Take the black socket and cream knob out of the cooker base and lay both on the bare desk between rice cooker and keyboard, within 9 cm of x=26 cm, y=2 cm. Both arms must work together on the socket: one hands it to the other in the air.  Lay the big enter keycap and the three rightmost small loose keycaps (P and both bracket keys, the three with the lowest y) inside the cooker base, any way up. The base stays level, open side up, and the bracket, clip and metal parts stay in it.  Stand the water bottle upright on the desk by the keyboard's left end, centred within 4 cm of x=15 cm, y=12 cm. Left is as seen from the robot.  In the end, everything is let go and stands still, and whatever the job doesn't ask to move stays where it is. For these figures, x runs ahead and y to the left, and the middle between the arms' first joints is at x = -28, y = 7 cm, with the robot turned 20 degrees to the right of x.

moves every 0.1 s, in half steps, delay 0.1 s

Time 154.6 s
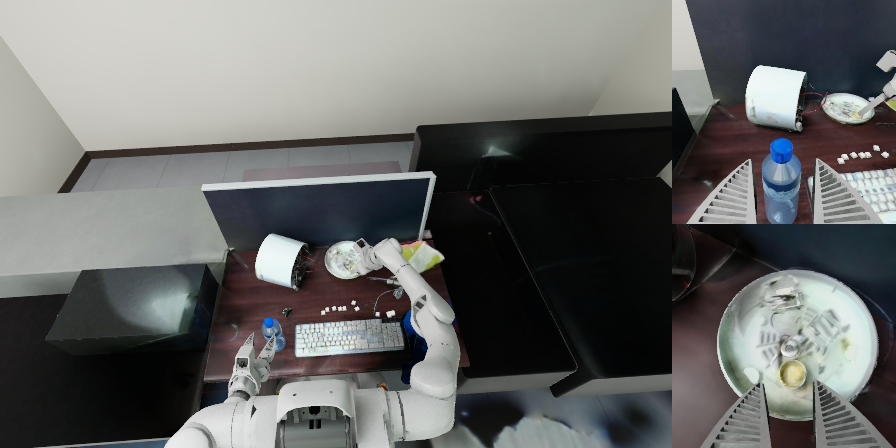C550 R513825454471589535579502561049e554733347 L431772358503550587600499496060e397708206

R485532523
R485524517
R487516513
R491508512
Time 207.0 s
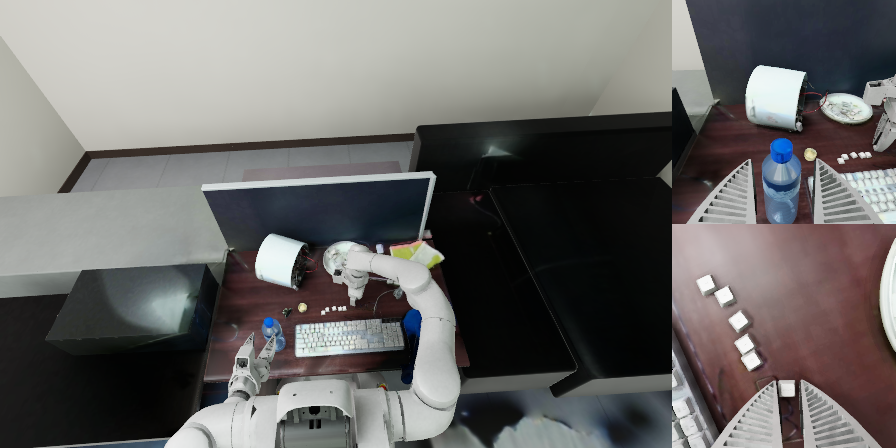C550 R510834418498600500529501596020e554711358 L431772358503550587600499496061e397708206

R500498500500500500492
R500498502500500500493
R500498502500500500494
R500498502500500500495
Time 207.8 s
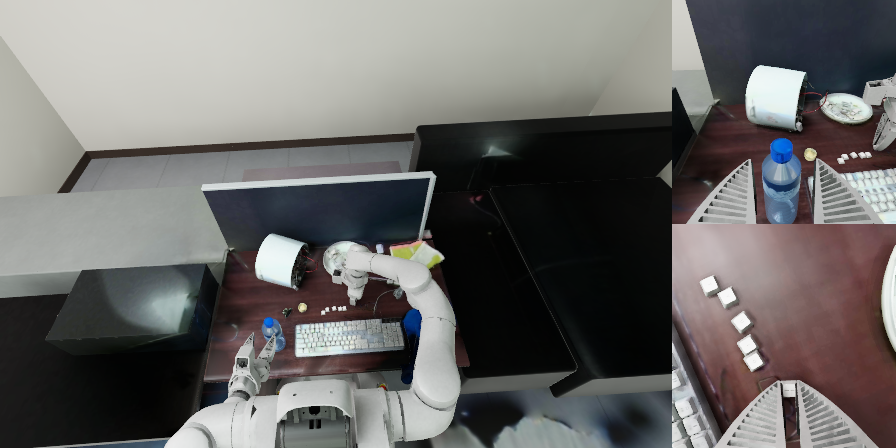C550 R510832418498600500528501596013e555710358 L431772358503550587600499496061e397708206

R502452532507516512500
R507446560513532521500
R512446581517542529500
R521462597518546531500
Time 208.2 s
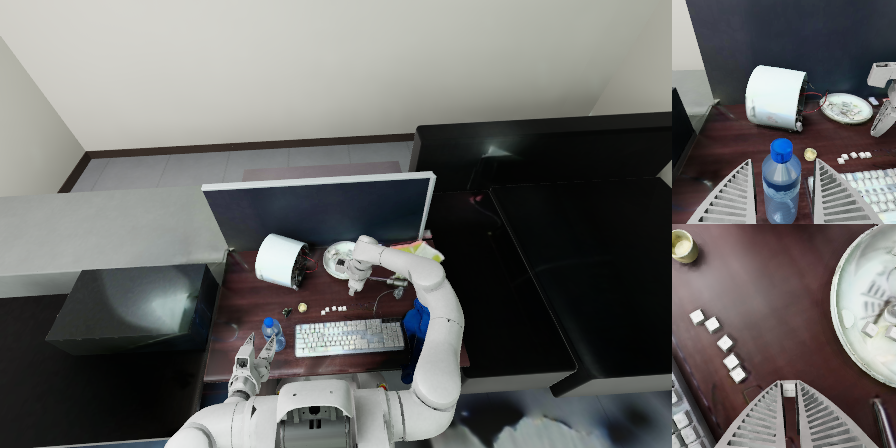C550 R509821429485598511546498589013e561709357 L431772358503550587600499496061e397708206

R522478607518548533500
R519502605515542529500e501550480
R517520597513534523500e473554489
R511548563507520512500
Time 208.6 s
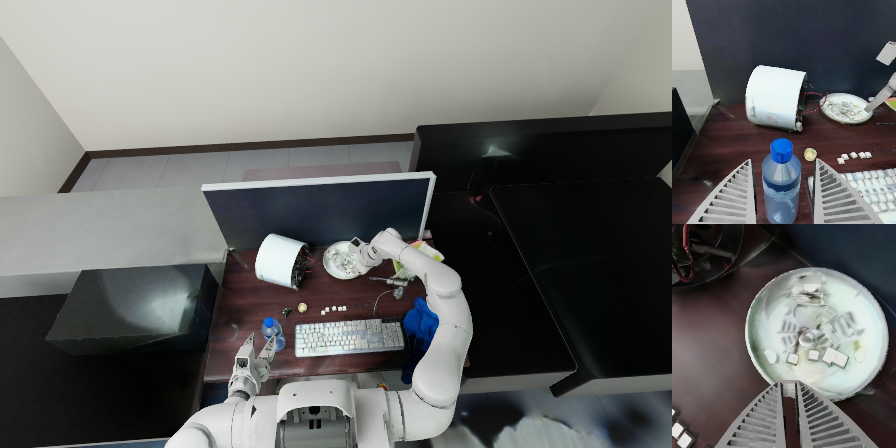C550 R512818452471591529570500571013e564715354 L431772358503550587600499496061e397708206

R504556542504512508500
R495550522502504504500
R494544508
R494530498
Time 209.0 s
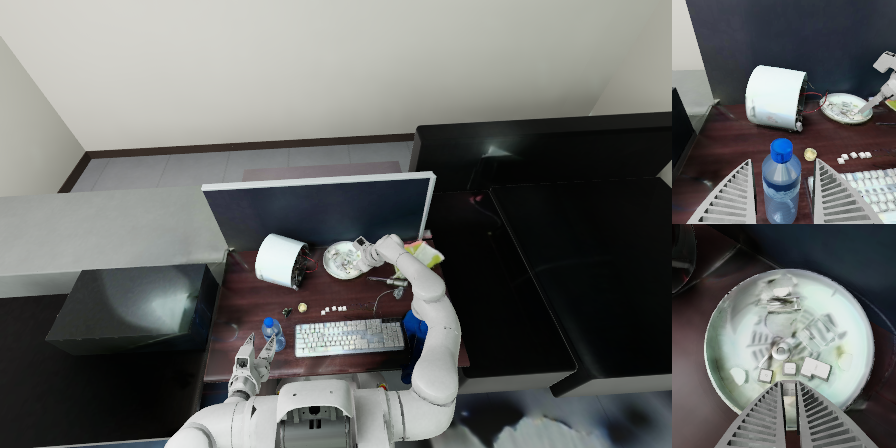C550 R513828458469590532573501568013e556721353 L431772358503550587600499496061e397708206

R496518498
R498508498500500500514
R500506498500500500513
R500504498500500500508
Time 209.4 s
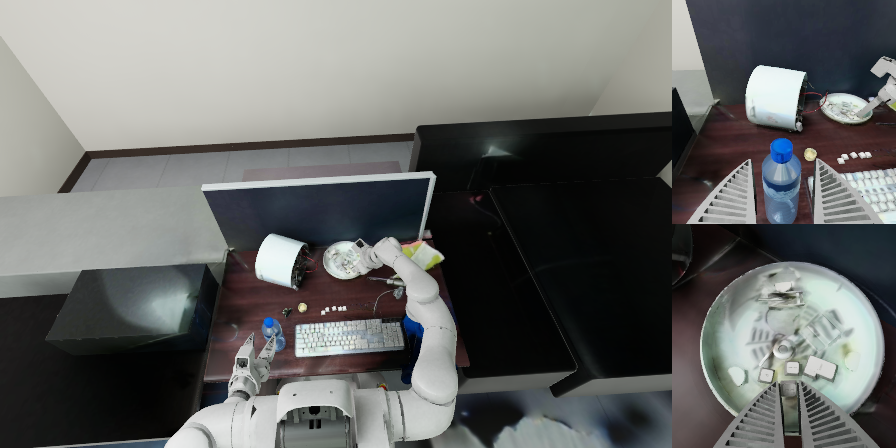C550 R512830458469590532573501568024e553723353 L431772358503550587600499496061e397708206

hold
hold
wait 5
R500490498
R502482498
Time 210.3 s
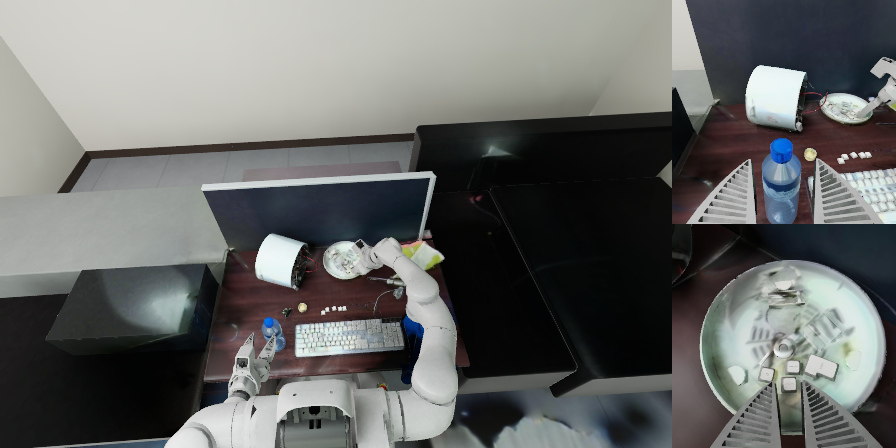C550 R512830457469590532573501568024e554723353 L431772358503550587600499496061e397708206

R506458492500500500515
R507438488500502502515
R518424471500502502530
R528422455500502500523
